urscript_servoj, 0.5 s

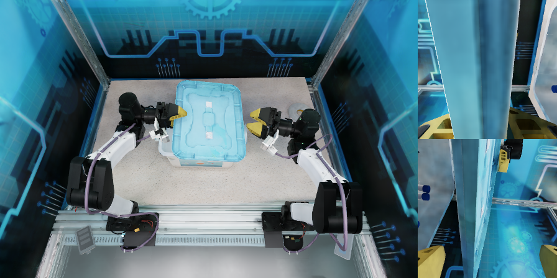R joints -1 73 37 39 -76 -93, 291 -145 292, 24 97 2, -12 1 99, 75. L joints -8 85 51 38 82 86, 305 92 302, 0 -100 0, -1 0 -100, 19. Camera -165 2 959, 50 0 -87, 0 -100 0
servoj([-0.0134, 1.2666, 0.6491, 0.6856, -1.3296, -1.6164]) # right
rq_move(50) # right
servoj([-0.1406, 1.4883, 0.8833, 0.6636, 1.4269, 1.5074]) # left
rq_move(204) # left

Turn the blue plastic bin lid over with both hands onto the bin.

servoj([-0.0277, 1.3148, 0.6101, 0.6532, -1.3365, -1.6233]) # right
rq_move(51) # right
rq_move(221) # left
